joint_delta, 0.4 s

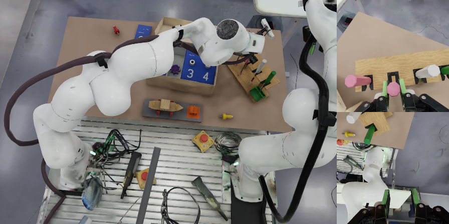R joints 4 -12 -12 -98 -14 60 -25, 345 -523 392, -47 -12 -87, 28 -96 -2, 41. L joints -61 36 0 -73 6 145 -4, 432 -345 210, 32 -47 -82, -85 -53 -2, 19. Camera -248 -25 1162, 37 1 -93, 8 -100 1

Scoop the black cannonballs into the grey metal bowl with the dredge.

R500500500500500500500499 L503538496563494474509482
